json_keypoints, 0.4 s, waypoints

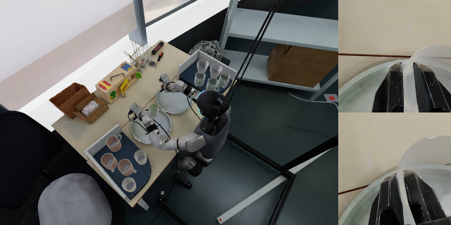R 467 -131 89, 76 -14 -64, -2 -98 19, 7. L 444 151 91, 76 -3 -65, 3 -100 9, 10. Camera -148 498 1164, 34 -39 -85, -76 -65 0
{"right": {"points": [375.6, -114.1, 165.1, 466.7, -117.4, 85.9, 466.3, -143.9, 91.2]}, "left": {"points": [352.6, 155.5, 169.0, 444.0, 136.4, 92.2, 443.1, 166.6, 89.6]}}

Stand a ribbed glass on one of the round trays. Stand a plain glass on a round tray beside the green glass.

{"right": {"points": [374.8, -108.7, 164.8, 465.5, -113.6, 85.6, 465.6, -133.2, 89.5]}, "left": {"points": [351.1, 149.1, 167.7, 441.7, 133.4, 89.9, 441.7, 153.3, 88.4]}}
